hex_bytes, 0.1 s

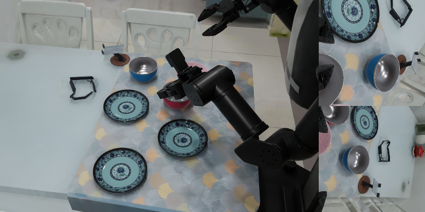R 155 769 1216, -81 58 -6, -11 -4 99, 92. L 16 899 997, -45 65 61, 75 -9 65, 34. Camera 995, 0 70 71, 100 0 0

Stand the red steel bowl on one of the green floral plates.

8008008008008008000007C280184C800800800A25
